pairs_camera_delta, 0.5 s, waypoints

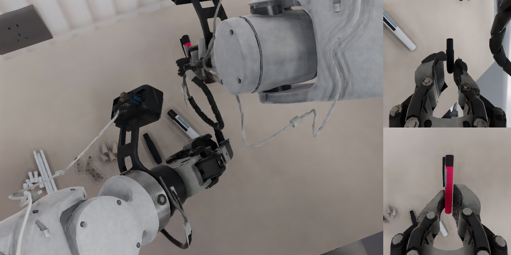R 7 -93 751, -31 -8 95, 93 -22 29, 10. L 39 32 688, 60 -33 73, 69 -26 -68, 10. Camera 745, 0 -31 -95

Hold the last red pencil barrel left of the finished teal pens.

R: position x=+51 y=-28 z=-17 rotation rx=+2.3 ry=+1.8 rz=-8.4 grip=-10 | L: position x=+53 y=-39 z=+19 rotation rx=+7.0 ry=+3.9 rz=-0.1 grip=-10
